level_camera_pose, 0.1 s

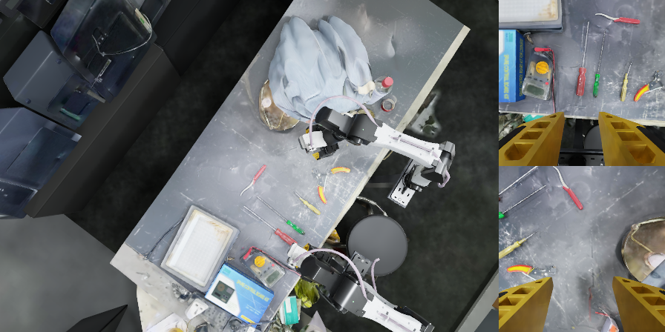R 220 1174 146, -46 87 -19, -33 4 94, 60. L 173 1104 -220, -35 91 23, 49 -3 87, 35. Camera 1356, 0 100 6, 100 0 0
R555793286454587481467504594060 L543776195465591523549497587035

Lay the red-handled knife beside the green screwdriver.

R538801279454582466442501581050 L537763189461588526554499584035
